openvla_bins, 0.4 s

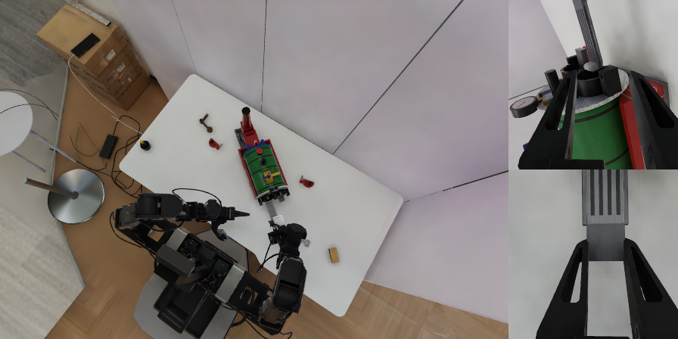R 94 227 1224, -21 -40 89, 94 -32 8, 25. L -41 182 1199, 88 11 45, -47 15 87, 39. Camera 1323, 0 -26 -97

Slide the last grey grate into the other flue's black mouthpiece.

126 124 132 130 132 127 0 128 128 128 128 128 128 104
